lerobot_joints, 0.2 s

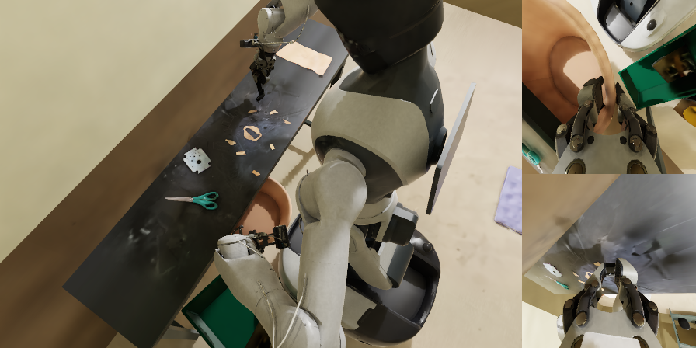R joints 51 -69 -74 -97 110 24 22, 456 -194 73, 15 23 -96, -53 -80 -27, 16. L joints 147 -25 -111 -121 153 -32 45, 132 306 -72, -5 -49 -87, -66 67 -34, 15. Camera -25 559 996, 25 -40 -88, -85 -53 0
{"right_j1.pos": 51.3, "right_j2.pos": -69.1, "right_j3.pos": -74.2, "right_j4.pos": -97.3, "right_j5.pos": 109.7, "right_j6.pos": 23.5, "right_j7.pos": 21.5, "right_grip.pos": 13, "left_j1.pos": 146.9, "left_j2.pos": -24.8, "left_j3.pos": -111.1, "left_j4.pos": -120.9, "left_j5.pos": 152.5, "left_j6.pos": -32.2, "left_j7.pos": 45.1, "left_grip.pos": 12}

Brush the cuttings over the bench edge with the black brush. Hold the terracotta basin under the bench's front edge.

{"right_j1.pos": 51.3, "right_j2.pos": -69.1, "right_j3.pos": -74.2, "right_j4.pos": -97.3, "right_j5.pos": 109.7, "right_j6.pos": 23.5, "right_j7.pos": 21.5, "right_grip.pos": 0, "left_j1.pos": 132.8, "left_j2.pos": -20.5, "left_j3.pos": -95.5, "left_j4.pos": -125.2, "left_j5.pos": 147.4, "left_j6.pos": -38.6, "left_j7.pos": 36.8, "left_grip.pos": 0}
